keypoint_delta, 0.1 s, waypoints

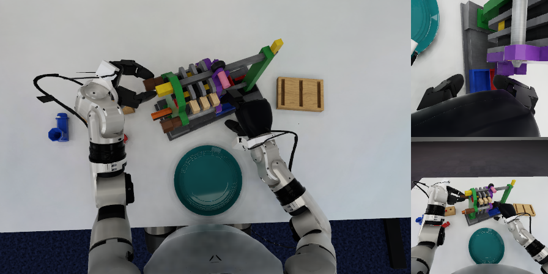R 60 637 197, -59 73 34, -28 -58 77, 46, tips -14 53 126, -16 109 124, -48 41 56. L -119 550 232, 89 46 6, -23 34 91, 42, tips 11 51 125, 12 102 132, 47 35 55. Camera 692, 1 98 20, 100 -1 0

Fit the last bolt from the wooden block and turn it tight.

R502501500498500498496493504t500502500 L492511504506499490511469493t500500500i500499500
